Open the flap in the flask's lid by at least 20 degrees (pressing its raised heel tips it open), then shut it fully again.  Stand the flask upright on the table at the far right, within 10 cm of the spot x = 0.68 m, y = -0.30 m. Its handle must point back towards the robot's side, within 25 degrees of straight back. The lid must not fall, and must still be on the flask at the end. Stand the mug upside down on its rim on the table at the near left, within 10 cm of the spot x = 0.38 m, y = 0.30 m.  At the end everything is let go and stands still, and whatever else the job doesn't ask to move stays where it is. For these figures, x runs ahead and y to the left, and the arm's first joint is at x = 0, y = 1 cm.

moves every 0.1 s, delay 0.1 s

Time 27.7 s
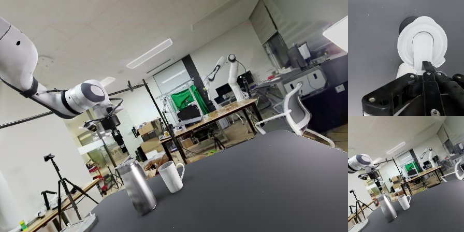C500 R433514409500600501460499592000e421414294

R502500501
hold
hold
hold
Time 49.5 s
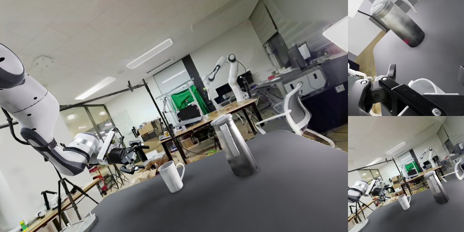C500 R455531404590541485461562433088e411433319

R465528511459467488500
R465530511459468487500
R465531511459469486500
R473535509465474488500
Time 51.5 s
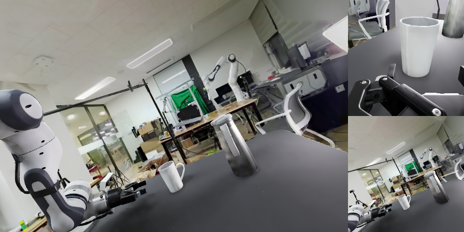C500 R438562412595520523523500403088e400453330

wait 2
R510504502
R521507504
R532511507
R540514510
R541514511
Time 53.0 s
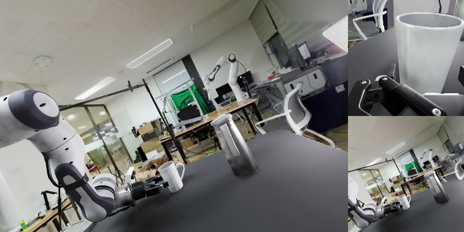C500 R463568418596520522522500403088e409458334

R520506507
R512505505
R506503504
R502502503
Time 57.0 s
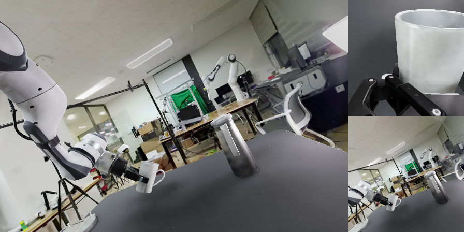C500 R441555407557582506528487405077e422428313

R439486458482495546490
R438486461483495546490
R439487463483496546490
R439487463482496546490
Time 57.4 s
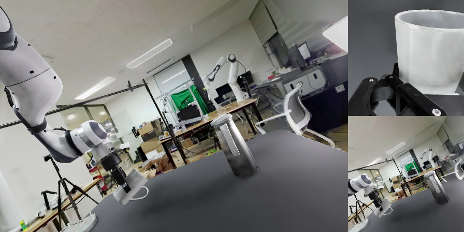C500 R422553395511598487537483409077e429422306

R437487464481496546490
R435488468481496548490
R434489473481497549490
R433489476481498550490
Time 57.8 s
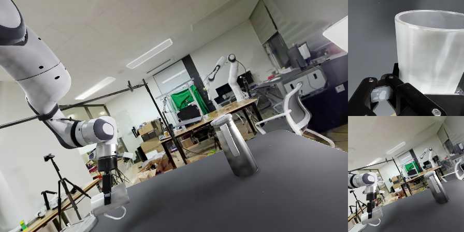C500 R404550381469589466547484414077e437425305

R433489478481499551490
R434488479481499551490
R436487480482499551490
R446493486485500543490
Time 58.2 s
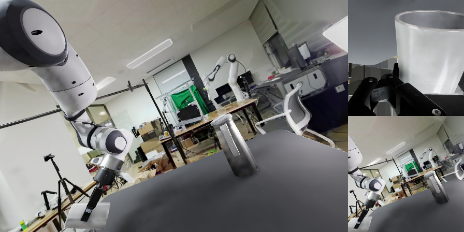C500 R385549370435557449555490417077e448437312

R457499491487501536490
R471511498491501526490
R482520502494501518490
R490524505497501512490
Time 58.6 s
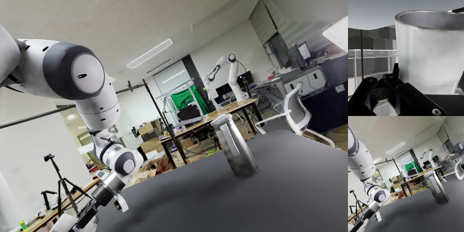C500 R373553365422528444557497418077e457454319

R495527505498500507490
R499524504499499504490
R500521502500498502490
R500517501
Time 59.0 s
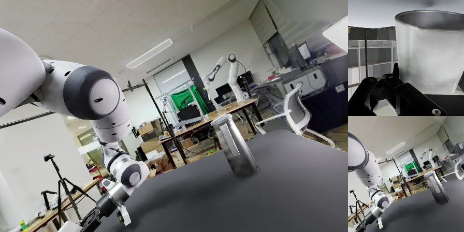C500 R371560366418520446555499417077e459464322

R500515500
R501511499
R501508499
R501506498
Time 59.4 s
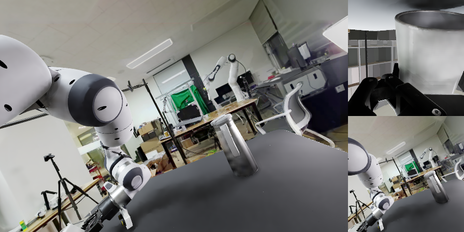C500 R371563367418520446555500417077e459467323

R501506498
R501506498
R501506498
R501506498
R501506498
R501506499
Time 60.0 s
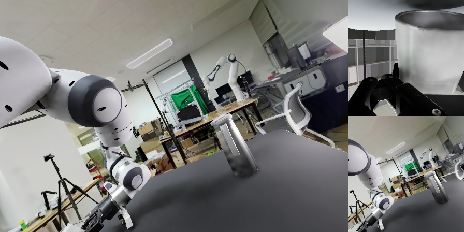C500 R371563367419519444557500418077e458467324

R501506499
R501506499
R501506499
R501506499
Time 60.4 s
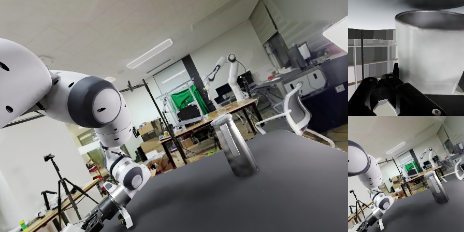C500 R371563367420519443558501419077e457467324

R500506499500501499514
R500506499500501499511
R500506499500501499511
R500504500500501499505
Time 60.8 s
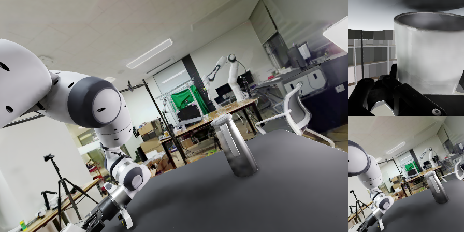C500 R372564366420520443558500419085e457467324

R498499502
R498496502
R497496502
R498495502
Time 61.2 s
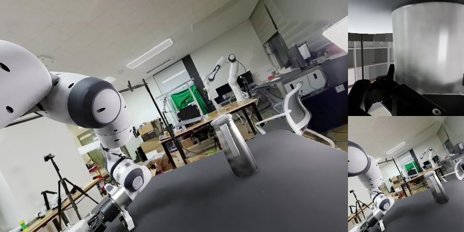C500 R372565366420520443558500418088e456468325

R498495501
R498496501
R499497500
R505495503
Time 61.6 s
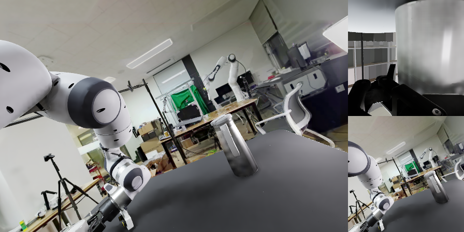C500 R371565366420521443558500419088e456468325

R509492506
R514489510
R517486512
R523483514
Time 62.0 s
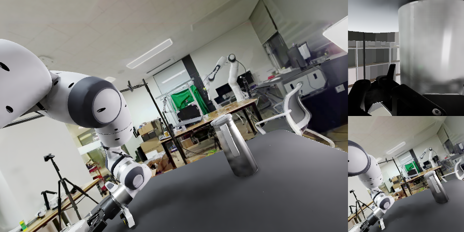C500 R373564369419521445557501418088e457467324

R528480515
R532479517
R534479518
R531483515498498499500
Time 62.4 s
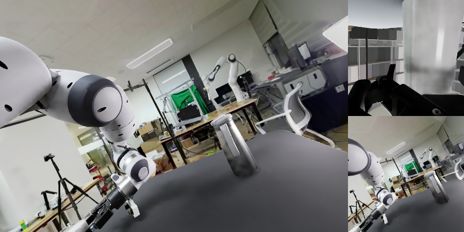C500 R380559374419520446556502417088e458467324

R527487512498498499500
R518493505498497499500
R512498500497497499500
R508502497497497499500
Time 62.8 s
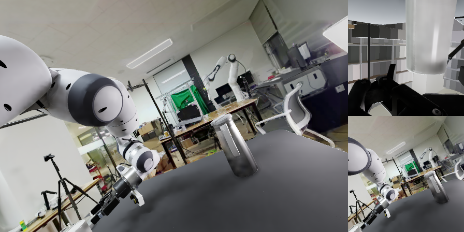C500 R386554379418520446555503417088e459467323

R506503496497497499500
R505504495497497499500
R505504496498497499500
R505505497498498499500
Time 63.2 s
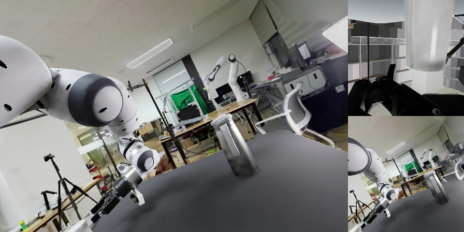C500 R386553379418519446556502417088e459468323

R504505498
R502504499
R501502500
hold
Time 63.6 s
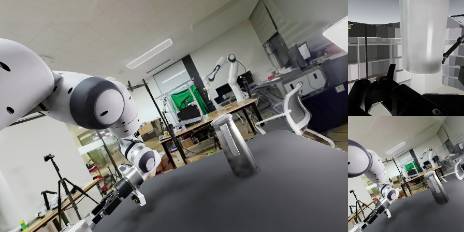C500 R387555378419519444557500418088e459469324

hold
hold
hold
hold
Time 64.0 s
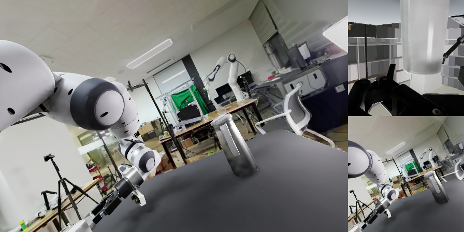C500 R387555378419519444557500418088e458469324

hold
hold
hold
hold
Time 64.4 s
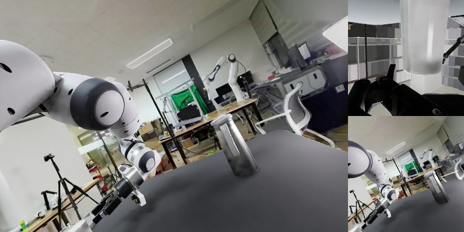C500 R387555378419519444557500418088e458469324

hold
hold
hold
hold
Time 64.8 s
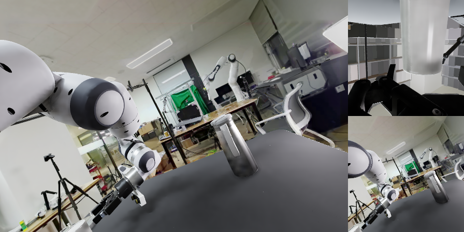C500 R387555378419519444557500418088e458469324

hold
hold
hold
hold
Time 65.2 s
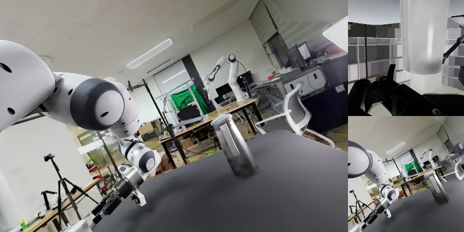C500 R387555378419519444557500418088e458469324

done
